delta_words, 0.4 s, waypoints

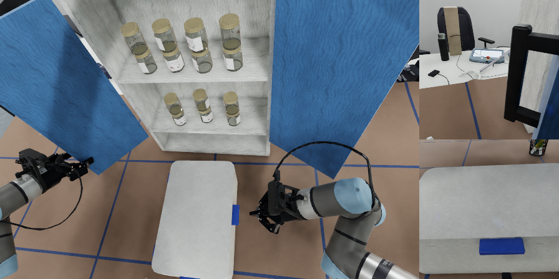R 0 779 209, -74 67 8, 11 0 99, 0. L -566 676 411, 36 51 78, 91 -1 -42, 88. Camera 923, -15 84 53, 98 18 0

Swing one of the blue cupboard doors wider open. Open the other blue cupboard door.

R right 0 close 1 L left 45 up 4 away 54 tipaway 1 cw 9
